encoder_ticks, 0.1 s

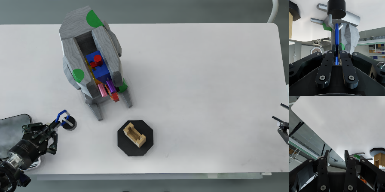R joints 84 -85 -27 93 -125 -8 29, 362 -376 268, 55 39 -74, -80 50 -33, 39. L joints -7 70 -28 -101 -64 -22 3, 329 302 182, 73 -46 -50, 53 85 0, 8. Camera 141 18 1183, 28 1 -96, 2 -100 0
3007,1077,1736,3103,631,1957,2376,39,1972,2848,1727,894,1315,1794,2085,8

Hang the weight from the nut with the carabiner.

3007,1077,1736,3103,631,1957,2376,40,1866,2762,1723,992,1352,1862,2230,0
